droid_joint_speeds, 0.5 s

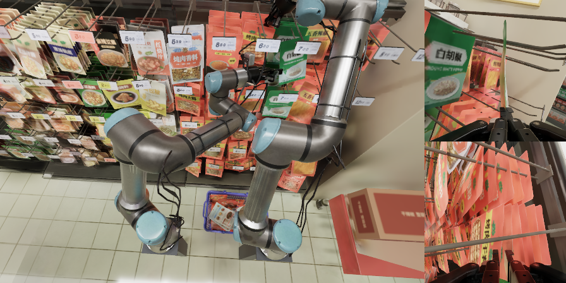R joints 81 -61 20 -77 -71 -269, 735 -150 1494, 49 26 -83, 87 -15 47, 11. L joints 50 -71 92 -194 -115 -196, 589 -216 1371, 40 -91 -11, -85 -42 33, 1. Camera -129 43 1941, 53 1 -85, 5 -100 2

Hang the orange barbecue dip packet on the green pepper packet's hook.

[0.00, 0.00, 0.00, 0.00, 0.00, 0.00, 0.87, -0.01, -0.06, 0.06, 0.00, -0.11, -0.10, 1.00]
